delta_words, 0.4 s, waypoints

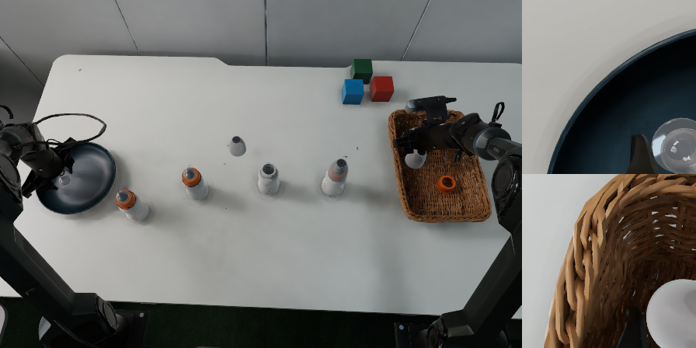R 367 821 465, -12 88 45, 98 5 17, 52. L -516 825 369, -18 98 8, 53 3 85, 44. Camera 858, -2 91 41, 100 2 0

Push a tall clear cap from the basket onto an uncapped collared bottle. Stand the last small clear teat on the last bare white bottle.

R right 1 up 1 away 4 tipaway 1 open 1 L right 3 down 4 near 1 ccw 1 close 1
